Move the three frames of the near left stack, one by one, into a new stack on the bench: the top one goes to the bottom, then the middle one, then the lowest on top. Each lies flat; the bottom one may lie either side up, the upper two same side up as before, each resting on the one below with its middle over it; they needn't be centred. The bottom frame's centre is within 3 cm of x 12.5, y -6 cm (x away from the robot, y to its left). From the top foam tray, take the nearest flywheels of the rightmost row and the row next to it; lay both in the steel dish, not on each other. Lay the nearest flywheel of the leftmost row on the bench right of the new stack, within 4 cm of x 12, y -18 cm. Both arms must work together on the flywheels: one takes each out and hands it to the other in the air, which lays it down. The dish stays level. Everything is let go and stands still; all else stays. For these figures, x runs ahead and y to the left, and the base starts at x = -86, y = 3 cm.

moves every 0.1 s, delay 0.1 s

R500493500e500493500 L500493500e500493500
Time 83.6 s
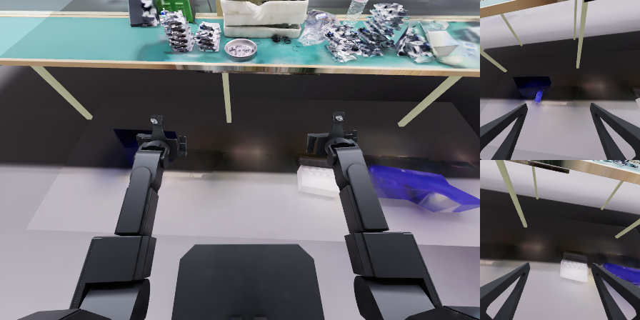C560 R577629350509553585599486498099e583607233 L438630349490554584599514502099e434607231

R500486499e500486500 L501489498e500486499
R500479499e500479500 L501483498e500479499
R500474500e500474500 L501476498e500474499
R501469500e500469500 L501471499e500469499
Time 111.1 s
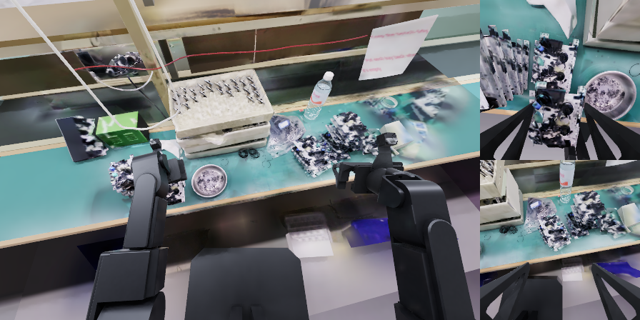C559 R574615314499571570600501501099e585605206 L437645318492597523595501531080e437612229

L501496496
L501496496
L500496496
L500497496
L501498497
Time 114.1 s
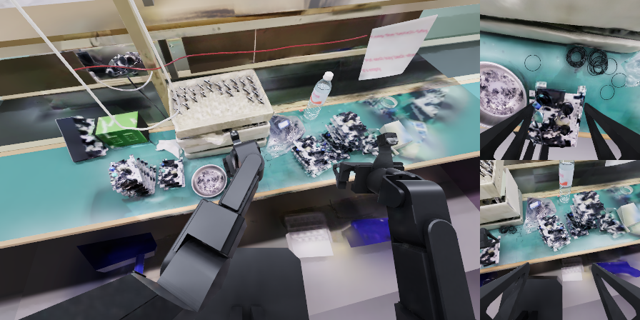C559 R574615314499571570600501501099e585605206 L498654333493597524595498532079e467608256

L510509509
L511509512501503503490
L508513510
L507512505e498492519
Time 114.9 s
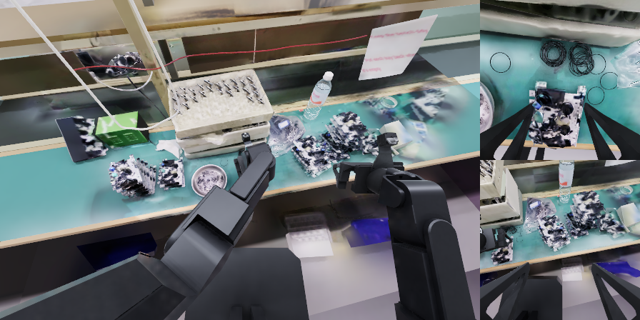C559 R574615314499571570600501501099e585605206 L506661336494597524595498531079e469605264

L493503504
L494501505e490495512
L494501505e490495512
L491500508501502503490
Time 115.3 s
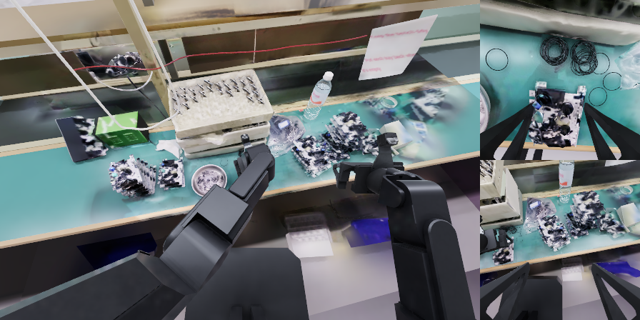C559 R574615314499571570600501501099e585605206 L506662336495597523595497532079e468604265

L493501505
L495500503
L495500503
L497500503
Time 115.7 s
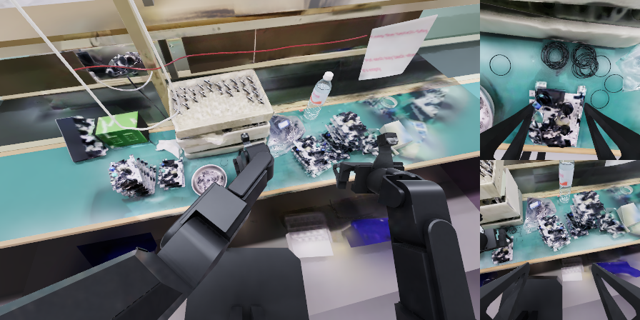C559 R574615314499571570600501501099e585605206 L505662337494597523595499531079e467604267

hold
hold
hold
hold
L501499499500500500522
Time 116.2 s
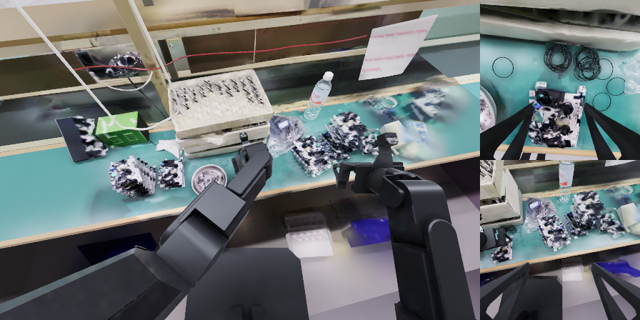C559 R574615314499571570600501501099e585605206 L504662337494597523595499531079e466604267

L500499499500500500522
L501499500500500500519
L500499500
hold
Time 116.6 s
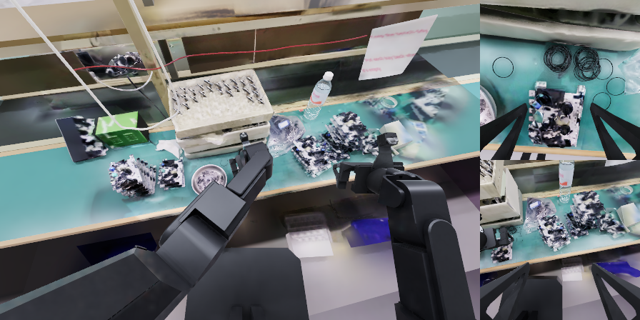C559 R574615314499571570600501501099e585605206 L504662337494597523595499531099e466604267

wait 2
L500496499
L501493499
L499484497502500500500
L499474497503501500500
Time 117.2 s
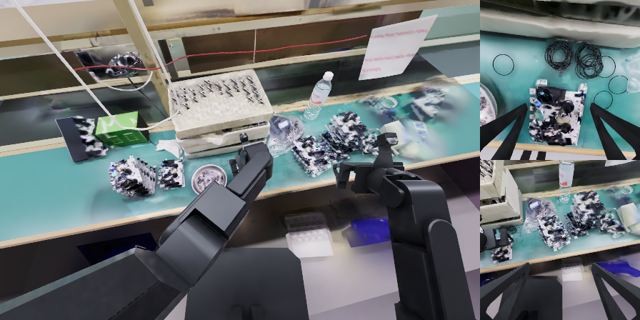C559 R574615314499571570600501501099e585605206 L504661336493597522595500531099e465604267

L494466493508503501500e472503498
L488465486511505502500e463505493
L475468482514508503500
L469471479515507502500
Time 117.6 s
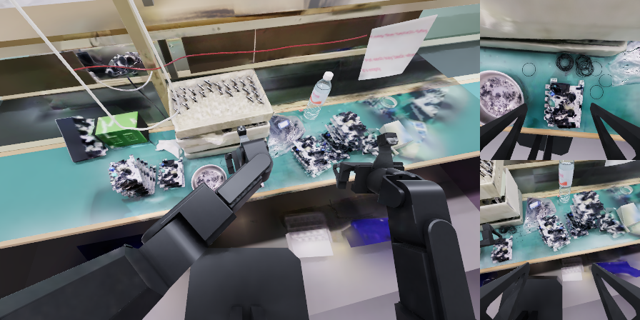C559 R574615314499571570600501501099e585605206 L499648335489594533596501528099e455604267

L463479477511505500500
L459484478508504499500
L452490481504502499500
L449495481
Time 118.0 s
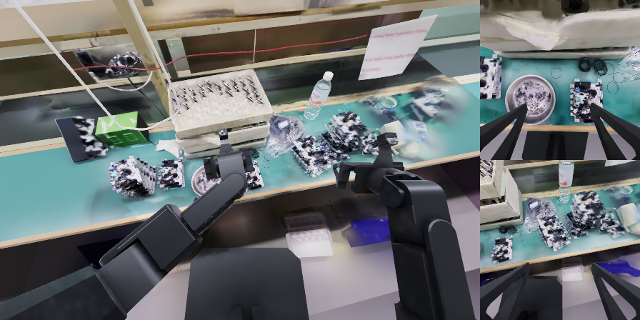C559 R574615314499571570600501501099e585605206 L483642328489588545598501521099e436606257

L445497483
L445496483
L446497483
L446497484499499499500
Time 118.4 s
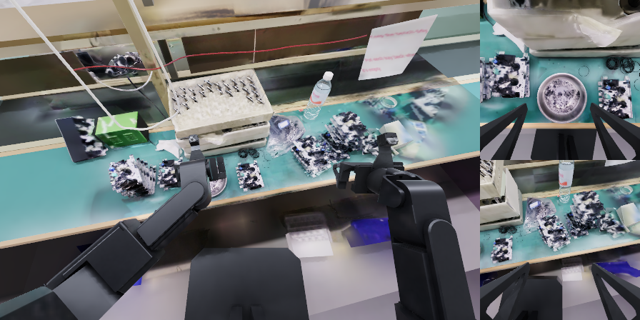C559 R574615314499571570600501501099e585605206 L462641323490588546598500521099e418604248

L449497488496498499500
L453497492494498499500
L462498504493498498500
L468500511492498498500
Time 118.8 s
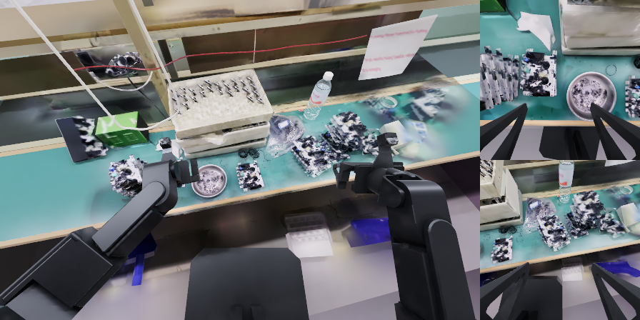C559 R574615314499571570600501501099e585605206 L442642319493592538598499521099e404597243

L475502523492498499500
L475502535494497500500
L478503536495496500500
L480505530495496500500
